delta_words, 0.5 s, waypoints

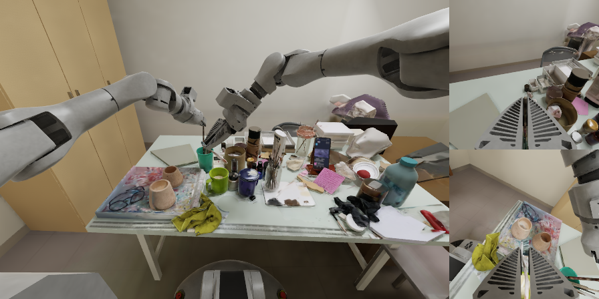R -62 318 583, -66 75 -4, -35 -27 90, 14. L -102 328 804, 28 59 76, 94 -2 -33, 6. Base. Camera 594, 0 50 86, 100 1 0

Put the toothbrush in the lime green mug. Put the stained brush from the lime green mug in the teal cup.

R left 14 down 57 away 16 tipnear 1 tipleft 4 close 14 L down 36 near 1 tipaway 0 close 6 B500500500
